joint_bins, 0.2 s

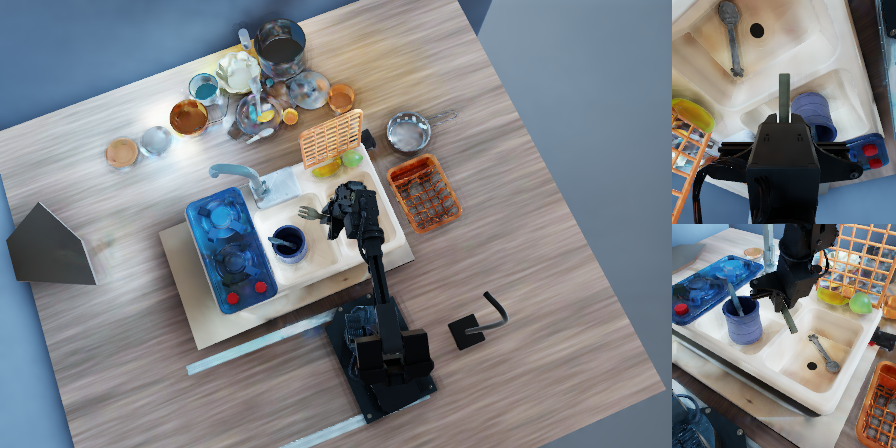R joints -17 -17 35 21 69 100, 229 -13 121, 19 32 -93, -84 55 2, 17. Camera -27 76 1131, 23 -9 -97, -41 -91 -1

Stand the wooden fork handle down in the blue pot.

128 126 135 154 129 101 0
